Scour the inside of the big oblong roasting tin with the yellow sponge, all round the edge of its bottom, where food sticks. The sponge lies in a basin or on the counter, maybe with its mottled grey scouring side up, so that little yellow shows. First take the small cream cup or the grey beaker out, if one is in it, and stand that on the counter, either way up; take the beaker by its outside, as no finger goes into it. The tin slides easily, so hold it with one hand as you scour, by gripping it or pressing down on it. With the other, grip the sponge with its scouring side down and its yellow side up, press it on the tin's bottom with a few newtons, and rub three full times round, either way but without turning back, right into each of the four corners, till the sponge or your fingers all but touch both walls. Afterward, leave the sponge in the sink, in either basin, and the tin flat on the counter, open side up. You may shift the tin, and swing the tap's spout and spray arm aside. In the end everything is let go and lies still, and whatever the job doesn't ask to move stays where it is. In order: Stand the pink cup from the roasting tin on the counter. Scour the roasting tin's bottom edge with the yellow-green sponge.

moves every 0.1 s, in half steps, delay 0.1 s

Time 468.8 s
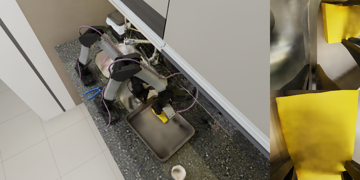C556 R539736370498600503422500437054 L514728381535583457552445435008

R626502359478502478490 L461546546520492521493
R626502356478502478490 L462546545520492521493
R624504355477502479490 L463544543520492521493
R621504356479502480490 L462544540518492520493
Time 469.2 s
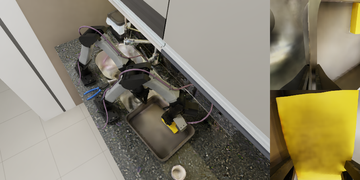C556 R552736355499600504421502439054 L514728381535583457552445435008

R558514418490498497490 L468538534516494516493
R494522483501496510490 L475532527513496513493
R442524472493500519490 L538500558514468492493
R400526445487504530490 L602470591516440470493
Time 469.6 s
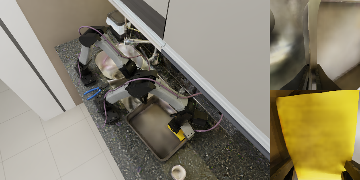C556 R558737346498600505421502438054 L514728381535583457552445435008

R377524422485504529490 L597472588515442471493
R351522402484504530490 L595472587515444471493
R338522389486502531490 L593472586515444471493
R336522388486500531490 L593474586515444471493
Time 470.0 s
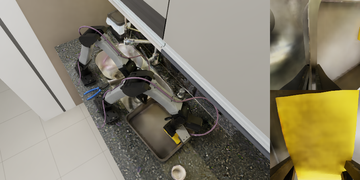C556 R548737338501600506420504440054 L514728381535583457552445435008

R342522394487498530490 L593474586515444471493
R344520398485498529490 L593472586515444471493
R344518398485498529490 L591474585515446471493
R344518398485496529490 L591474585515446471493
